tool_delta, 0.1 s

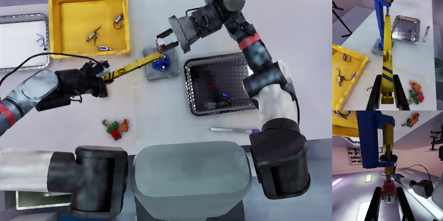R -12 818 316, -90 16 -41, 41 -1 -91, 29. L -205 922 227, 64 71 30, 42 0 -91, 20. Camera 1138, 0 99 11, 100 0 0

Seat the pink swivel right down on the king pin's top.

R502498501500500500471 L500500500500500500480
